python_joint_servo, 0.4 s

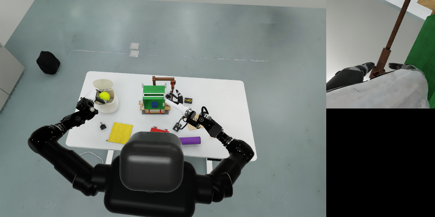R joints 49 -29 33 89 126 -11 5, 534 -82 162, 99 1 -13, -5 93 -36, 26, tips -25 135 200, -32 178 214, -39 127 163, -60 130 156, -82 134 150. L joints -70 58 1 -87 40 19 37, 511 348 105, 42 -56 -71, 78 63 -3, 61, tips 27 98 188, 28 194 198, 37 127 148, 58 132 141, 79 136 135. Camera -81 -48 1099, 47 2 -88, 4 -100 -1
right.servo_j([0.863, -0.510, 0.571, 1.558, 2.192, -0.184, 0.086])
right.gripper.move(0.026)
right.move_thumb(-0.025, 0.135, 0.200)
right.move_index(-0.032, 0.178, 0.214)
right.move_middle(-0.039, 0.127, 0.163)
right.move_ring(-0.060, 0.130, 0.156)
right.move_little(-0.082, 0.134, 0.150)
left.servo_j([-1.214, 1.021, 0.015, -1.520, 0.691, 0.334, 0.641])
left.gripper.move(0.061)
left.move_thumb(0.027, 0.098, 0.188)
left.move_index(0.028, 0.194, 0.198)
left.move_middle(0.037, 0.127, 0.148)
left.move_ring(0.058, 0.132, 0.141)
left.move_little(0.079, 0.136, 0.135)

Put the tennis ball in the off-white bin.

right.gripper.move(0.031)
right.move_thumb(-0.025, 0.136, 0.200)
left.servo_j([-1.242, 1.004, 0.052, -1.507, 0.677, 0.368, 0.627])
left.gripper.move(0.047)
